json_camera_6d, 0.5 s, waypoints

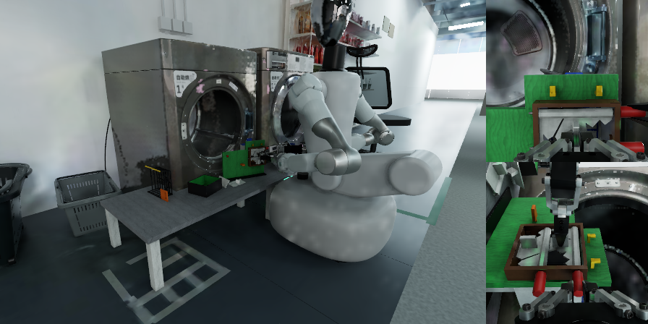R 155 -83 1498, -99 -5 15, 1 -96 -29, 14. L 91 -48 1461, -43 -18 88, 90 -12 42, 8. Camera 758, 1 -96 -29
{"right": {"position": [0.155, -0.083, 1.498], "rotation": [-0.154, 0.284, -0.946, 0.005, -0.957, -0.288], "gripper": 0.014}, "left": {"position": [0.091, -0.048, 1.461], "rotation": [-0.034, -0.976, -0.217, 0.900, -0.124, 0.417], "gripper": 0.008}}

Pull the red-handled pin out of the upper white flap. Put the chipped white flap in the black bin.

{"right": {"position": [0.186, -0.087, 1.512], "rotation": [-0.154, 0.284, -0.946, 0.006, -0.957, -0.289], "gripper": 0.004}, "left": {"position": [0.091, -0.047, 1.461], "rotation": [-0.032, -0.975, -0.218, 0.900, -0.123, 0.418], "gripper": 0.003}}
